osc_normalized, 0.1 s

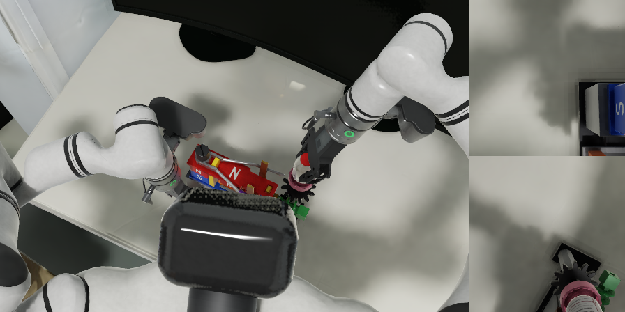R 309 -95 216, -4 25 -97, -99 -17 0, 35. L 277 129 82, 13 -5 -99, -34 -94 0, 28. Camera -44 -20 981, 42 5 -91, 13 -99 0

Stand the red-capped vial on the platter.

[0.003, 0.002, -0.005, 0.000, 0.000, 0.000, 1.00, 0.000, 0.000, 0.000, 0.000, 0.000, 0.000, 0.08]
